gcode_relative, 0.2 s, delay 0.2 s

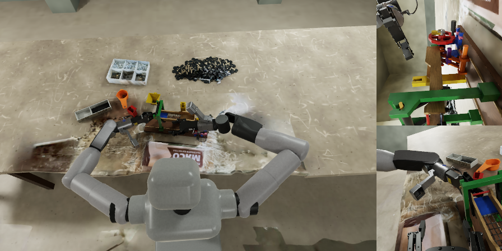R 404 39 171, 15 93 -34, 94 -25 -25, 63. L 526 140 105, 35 -93 -5, 1 5 -100, 0. Camera -122 -22 1145, 48 -1 -88, -5 -100 -1

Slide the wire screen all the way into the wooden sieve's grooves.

T1 G91 G1 X0.0 Y0.0 Z0.0 A0.0 B0.0 C0.0 S63.6
T2 G91 G1 X-0.3 Y-3.4 Z-0.2
